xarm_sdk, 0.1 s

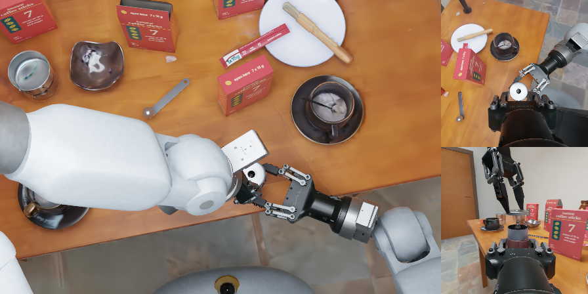R 312 -49 86, 46 88 -13, 88 -47 0, 52. L 306 -49 167, 14 -31 -94, -91 -41 0, 51. Camera 118 20 1273, 21 -2 -98, -10 -100 0
right.set_servo_cartesian([312.4, -49.0, 85.9, -178.7, -82.6, 60.8])
right.set_gripper_position(434)
left.set_servo_cartesian([305.9, -49.0, 166.7, 179.9, -19.8, -65.8])
left.set_gripper_position(426)

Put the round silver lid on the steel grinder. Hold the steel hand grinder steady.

right.set_servo_cartesian([312.1, -47.2, 87.7, -179.5, -83.0, 61.5])
right.set_gripper_position(95)
left.set_servo_cartesian([306.2, -49.4, 164.3, 180.2, -19.9, -65.9])
left.set_gripper_position(78)
